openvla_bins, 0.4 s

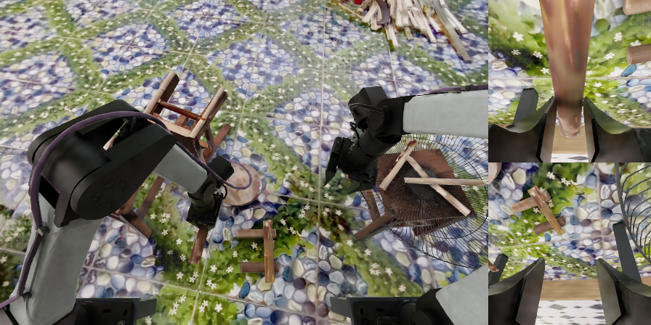R 246 55 577, -5 44 90, 92 37 -14, 57. L -120 190 678, -3 50 86, 98 20 -8, 30. Camera 875, 0 -47 -88

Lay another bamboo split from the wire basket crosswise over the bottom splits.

159 107 127 129 132 140 168 156 150 140 128 124 120 57
